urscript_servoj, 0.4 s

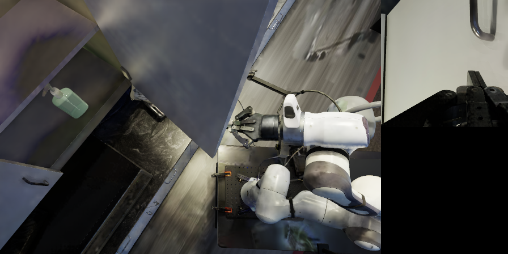R joints -20 -71 -13 -133 7 123 -22, 260 -184 696, 87 -16 -47, 18 98 0, 0. Camera 359 23 1350, 1 -30 -96, -100 -2 0
servoj([-0.3451, -1.2430, -0.2318, -2.3281, 0.1237, 2.1430, -0.3887])
rq_move(255)

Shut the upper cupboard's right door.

servoj([-0.3421, -1.2259, -0.1775, -2.3501, 0.1349, 2.1898, -0.3453])
